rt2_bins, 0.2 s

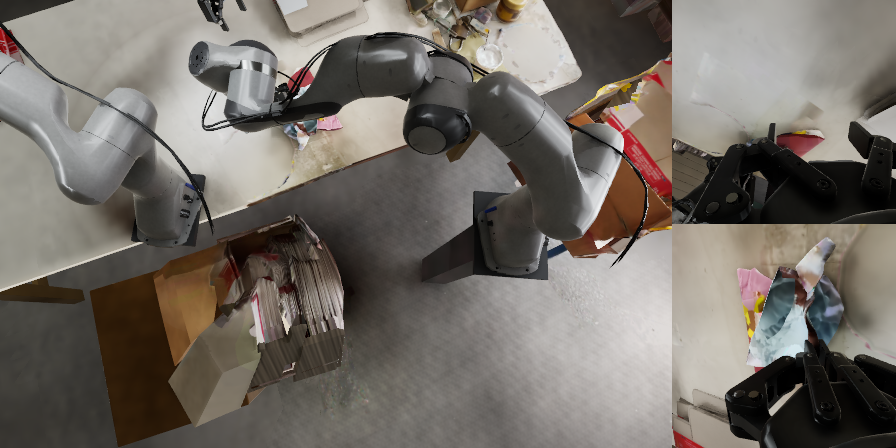R 255 180 70, 18 -38 -91, -40 81 -42, 9. L 461 322 157, -26 -27 -93, 90 -42 -13, 80. Camera -304 -10 1147, 22 1 -98, 8 -100 0

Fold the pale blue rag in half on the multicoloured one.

0 128 128 128 128 128 128 254 128 128 128 128 128 128 23
